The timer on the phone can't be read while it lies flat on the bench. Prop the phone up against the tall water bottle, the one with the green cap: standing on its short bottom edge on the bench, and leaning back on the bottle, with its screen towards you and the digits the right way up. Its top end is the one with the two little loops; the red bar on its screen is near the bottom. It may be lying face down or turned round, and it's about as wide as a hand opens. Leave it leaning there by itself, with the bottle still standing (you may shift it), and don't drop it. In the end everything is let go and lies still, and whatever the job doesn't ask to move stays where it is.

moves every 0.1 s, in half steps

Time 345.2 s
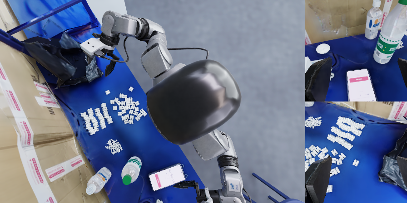C582 R442635302458561433416501554080e500628335 L523634188404522480478496598080e568644232

R503502488497496498500 L498510499503500495500
R505506477493494493500 L497520501504498491500
R509508468491490492500 L497528501506496487500
R511508464490490489500 L497530501507496485500e523482508
R511508464489488491500 L497530501507498485500e526480505
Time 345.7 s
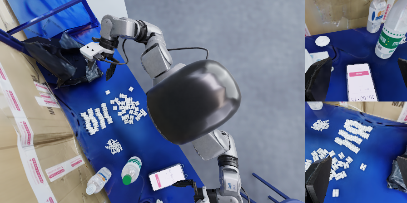C582 R443636297464559428414508550080e498629334 L523638188407530479476494597080e569643233

R510506473493490493500e498496503 L496522502505500489500
R510508473493490493500e500494504 L494520501503500492500
R511506469491490492500 L497524501505498489500
R509504463489488491500 L497528501505498484500
R511506464489488491500 L497530501505496484500
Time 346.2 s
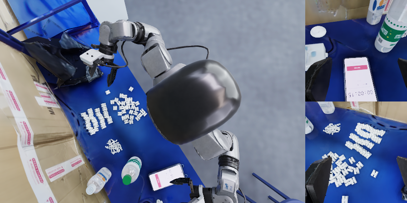C582 R445638290472556422411516543080e497630333 L521643188409537480475492596080e571641232

R513508465490488489500 L497530501505496484500
R511506472493492493500 L500524500505498489500
R511506472494492491500e495494504 L500524500506498487500
R512506470494490491500e495492504 L500524500506498487500
R517502463489486491500 L500528500507496485500
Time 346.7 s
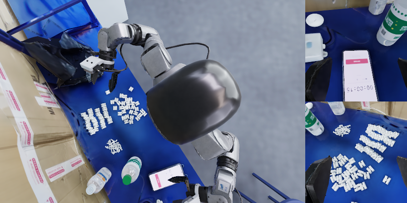C582 R447640284481553418410524537080e494630333 L519648188413546481473489596080e572641231

R514500464488488492500 L500528500504496486500
R514502464491488492500 L500528500505496484500e510490492
R513504468491488492500 L500526500504498486500e509490489
R516504468492488490500e492496502 L499524502506498487500
R516502468492490490500e493494503 L497524501507498490500
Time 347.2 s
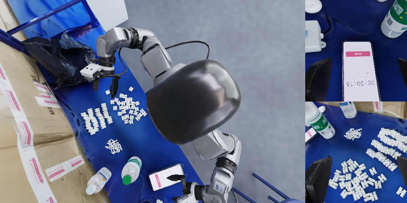C582 R449641277490549413409531528080e492632331 L519654188419555481470489595080e573639229

R518498464491488492500 L498524499506498487500
R518498464491488492500 L498524499503498488500
R517498466493488493500 L501524498503496488500
R518500469493488493500 L501522498505496489500
R516502475493490493500e494496501 L499518497504498491500
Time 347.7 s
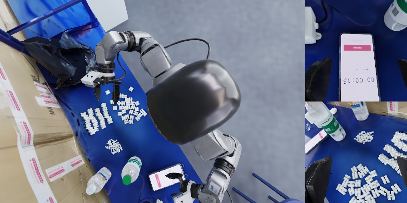C582 R452641270499544410409537520080e489632330 L518658188424562483468487594080e572639227

R515500476494492494500e495492504 L500518496504498491500
R514496475494492494500 L500516496501498491500
R514494475493492496500 L500514496501498491500
R512496482495492497500 L501512498500498493500
R513500484496492495500 L502510497502498494500
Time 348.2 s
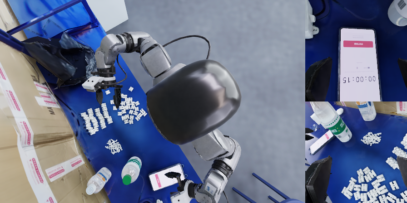C582 R454642266504542409410541515080e488632330 L517662188428567484467486593080e572639225

R511498483496494495500 L502510497500498496500
R511496483495494497500e495492504 L500508496500498496500
R511496486495494497500e496490507 L500506496500498496500
R509494487497494498500 L500506496
R507494485495494497500 L500506496499498494500
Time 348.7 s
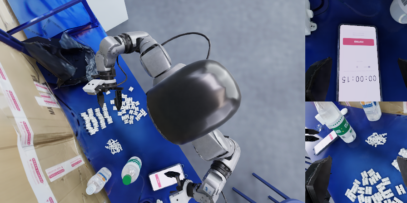C582 R455642263508540409411544511080e487631330 L517663188429569485466485593080e571640224

R508496488497494498500 L500506496
R509498489497496498500 L500506496499498494500
R509496487496496500500 L500504496
R509494487496494500500 L500506496500498496500
R511494486497494498500 L500506496
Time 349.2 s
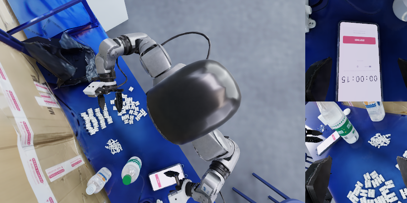C582 R456642261510539408411545509080e486632329 L516665188431571485465485592080e571640224

R509494487497494498500 L500506496500498496500
R509494487497494498500 L500506496
R508496491497496498500 L500504496
R506496494 L500500496
R505496496 L500498496
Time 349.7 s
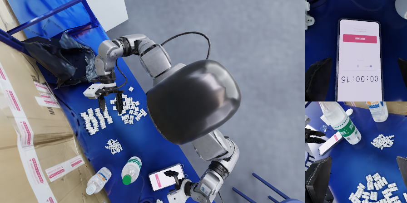C582 R457642260512538408412546507080e485632328 L516666188433573485464485592080e570640223

R505496496 L502498494
R505496496 L500498496
R505494496e498492506 L500498496
R504496498e498492506 L500498496
R503496499
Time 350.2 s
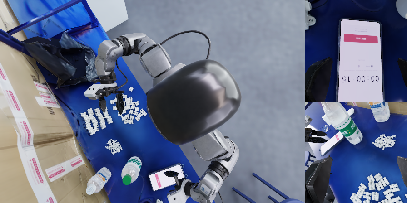C582 R458642259513537408412547506080e485632328 L516666188433573485464486592080e570640223

hold
hold
hold
hold
L500510500501498498500
L500520500
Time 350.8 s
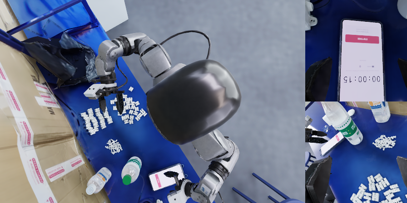C582 R458642259513537408412547506080e485632328 L516666188433573484463486592080e570640223

L501528503501496498500
L501528506
L501520506
L500518504
L500520504
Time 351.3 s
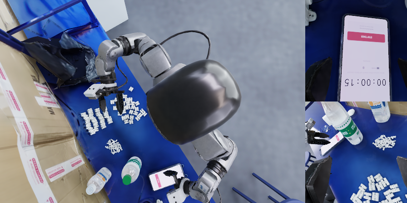C582 R458642259513537408412547506080e485632329 L516670187433573482461487591080e569641225

L501522506
L501516506
L500514507
L500514507
L500516507
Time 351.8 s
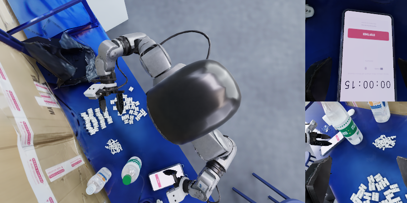C582 R458642259513537408412547506080e485632329 L516674187433573482461487591080e569642226

L501514506
L499508509
L499506513
L496504517
L496504517
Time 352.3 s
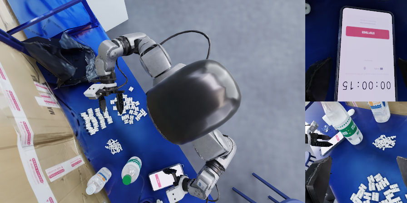C582 R458642259513537408412547506080e485632329 L516675188433572482461487591080e569642227

L497502515
L499506513497500498500
L497508512492500495500
L497510512487502494500
L496508509484502495500
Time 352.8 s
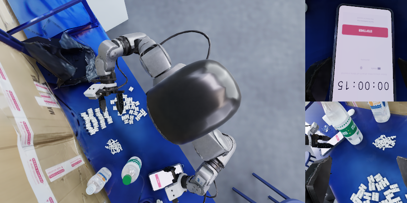C582 R458642259513537408412547506080e485632329 L516676190436573477460493591080e569643229

L496510509484502495500
L495510508484502495500
L496506509491504496500
L497504508
L497502508
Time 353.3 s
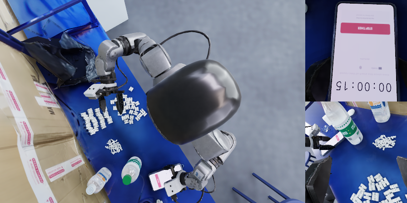C582 R458642259513537408412547506080e485632329 L515678190438573471460502592080e569643232

L497502508
L497502508
L499502509
L499502509
L498502506
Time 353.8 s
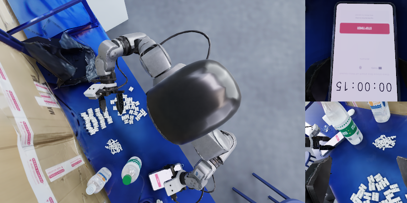C582 R458642259513537408412547506080e485632328 L515678191438573472461503592080e570642232

L498500503
hold
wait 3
R504500493498496499468 L500500500500500500460
R510500485498494496468 L500500500500498500460
R513500480498492496481 L500500500500498500460
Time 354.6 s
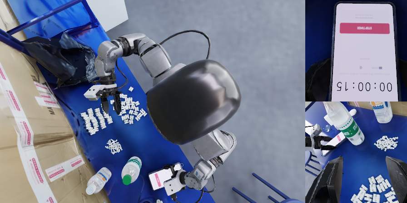C582 R458641258515536408412546504051e484632328 L515678191438573472461502592079e570642232

R515502481497494493500 L500500500500500500460
R514504485498494492500 L501490503498502499460
R510502488497496493500 L500478507498504499490
R508502491499496494500 L499468509497506498490
R508502491 L496462507496506500490
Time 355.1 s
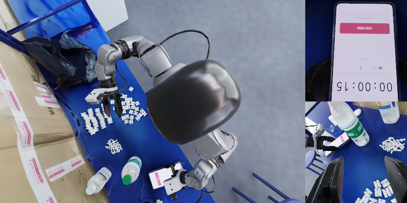C582 R460642255519534408413549500049e483633326 L515675193438574474463503593079e570642232

R508502491500496496500 L498460503494504501490
R507500493 L499470502
R509500489499494494500 L500470504491514499490
R513502484497494493500 L500470507488524497490
R511502486497494493500 L498472503488522497490
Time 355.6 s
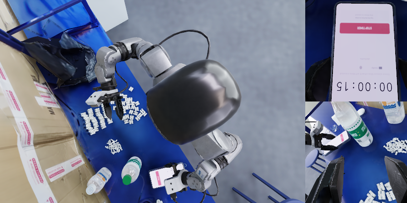C582 R462642252523533408414551497049e481634324 L516669195438575477472506596079e573639230

R511502486497494493500 L495476504487526499490
R513502484499494494500 L495478504482534498490
R517502480497492493500 L497478508479542496490
R520502480497492493500 L493476507479542496490
R520502480498492492500e491500492 L496478507479542496490
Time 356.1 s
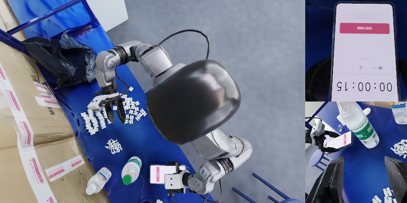C582 R464642249527531409416553493049e480635322 L516666198435575487499516599079e578633226

R520500480498490492500e488500492 L495478508479542496490
R519498479497490493500 L496478507479544496490
R519498479497492493500 L498478503479542496490
R519500479497492493500 L498480503479542496490
R520500480497490493500 L498480503479542496490
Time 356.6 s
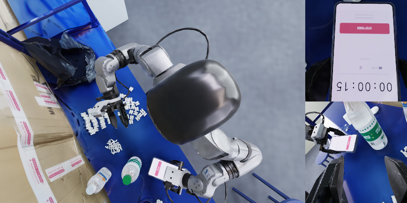C582 R468642244534528410418556487049e478636319 L517663202437577499531527591079e580627223

R520502480497490493500 L496482502479542496490
R520502480497490493500 L498482503479542496490
R520504480499492494500 L498484503479542496490
R519504481500492496500 L499484502479542496490
R521504482500490496500 L499484502479542496490
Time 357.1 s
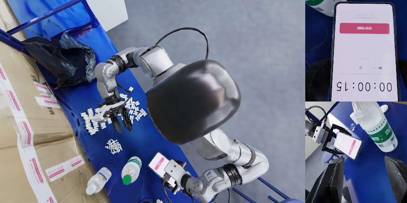C582 R472642240540525412421559481049e477638316 L518660204441581510560535572079e581622218

R524504482502490494500 L499484502479542496490
R524504482500490493500 L498484503479542496490
R524502482500490493500 L498486503479542496490
R524500482499488494500 L498486503479540496490
R525500480499488494500 L497488501479540496490
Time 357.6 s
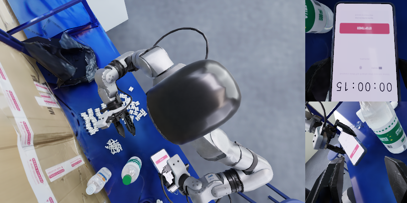C582 R476642236546523415425561476049e475639312 L519658206450585517581539544079e580618214

R526502481499490494500 L496488502481540497490
R525504483500490496500e493500488 L496488502481542497490
R524506482501490498500e491500487 L496488502482542495490
R524502482499490497500 L494488501479542496490
R526498481499490494500 L494488501481540497490
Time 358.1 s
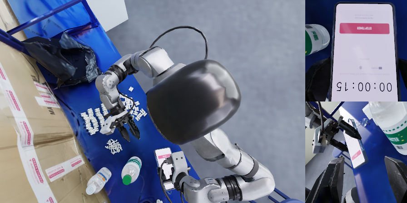C582 R480643233552522418428563472049e474639309 L519657208461590520592538511079e577614208

R526500481499490494500 L494488501481540497490
R526500481499490494500 L493486503481542497490
R528502482500490496500 L493486503481542497490
R525502483499490497500 L493488503482542498490
R525504483499490497500 L493488503482540498490
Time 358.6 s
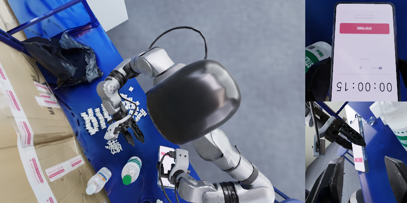C582 R485643229557520420432566467049e474641305 L519655209472594519592532476079e573610203

R524504482501490498500 L493490503482540498490
R523502479500492500500 L492492505483540496490
R517502485 L493496503488528497490
R518504488 L493496503489524498490
R515504488500496500500 L492496502490524501490
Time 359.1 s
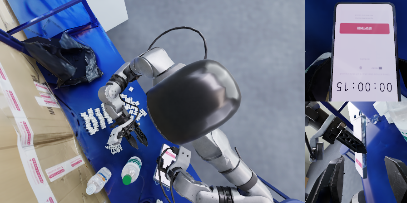C582 R488644226560519422434566465049e474641302 L519654209481597516583525451079e569606199

R516502486 L490494501490524501490
R514502485 L493494500491524499490
R516500486498494499500 L493494500491522499490
R515500488 L493496500490522501490
R514500490 L491496499492518502490
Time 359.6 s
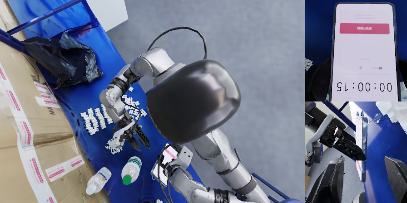C582 R490645224562519424435567464049e475642300 L519654210486598512573519435079e564601196

R514498490 L491496499493516500490
R512498489 L489494498493516500490
R512500489 L491496499493516500490
R513500487499496502500 L491496499492514502490
R513500487 L491496499492514502490
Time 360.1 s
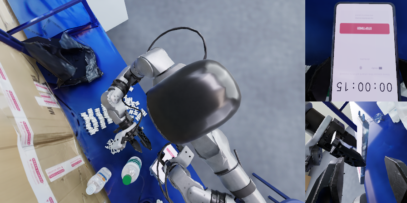C582 R492645223562519424435567464049e475643298 L518653211489599509565514425079e561597195

R514498490 L489494498492516502490
R514498490499494502500 L488494497493516500490
R514498490 L489494498494516501490
R514500490 L489496498494514501490
R515500491 L489496498493514503490
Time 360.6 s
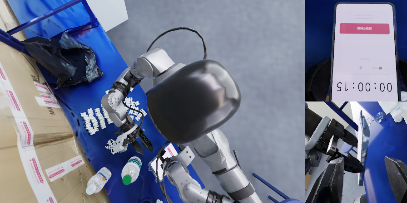C582 R493645221563519425436567463049e475643296 L518653211493600506554509416079e556593194

R513498491 L489496495493510503490
R509498494 L489496495
R507498497 L490496493
R507498497 L490496493
R507496497 L490496493
R507496497 L490496493
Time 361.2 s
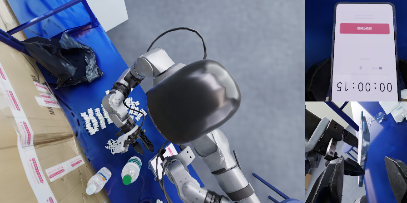C582 R494645220563519425436567463049e475643296 L517653212493600505551508414079e555592194

R507498497 L490496493
R504498498 L492496495
L495498497
hold
hold
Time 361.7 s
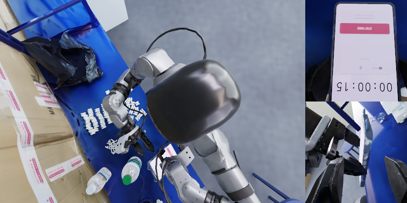C582 R494645220564519425436567462049e475643295 L517652211492600504551508414079e555592194

hold
R504504493498500496483
R510508485496500495483
R510512480495502497491
R509512482
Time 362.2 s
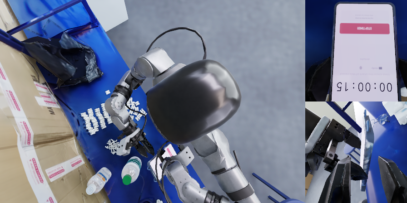C582 R496646218564516425437567460033e477644294 L516652211492600504551508414079e555592194

R508512484497502501500
R508510484497500498500
R506508487
R507506490
R507504490
